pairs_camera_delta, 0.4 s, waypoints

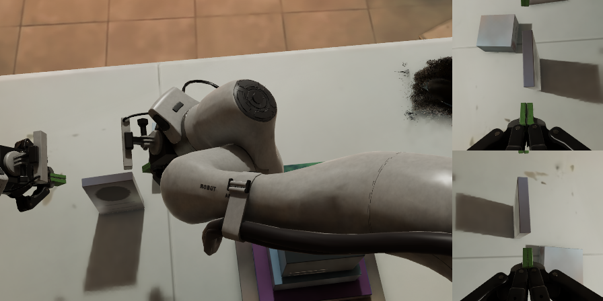R -142 33 991, -53 30 79, -14 -95 26, 0. L -313 54 982, 49 17 86, 15 95 -27, 4. Camera 1104, 0 -43 -90

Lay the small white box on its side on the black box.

R: position x=-14 y=+46 z=+97 rotation rx=+0.3 ry=-0.1 rz=-0.1 | L: position x=+13 y=+44 z=+98 rotation rx=+0.3 ry=-0.1 rz=+0.0 grip=-1
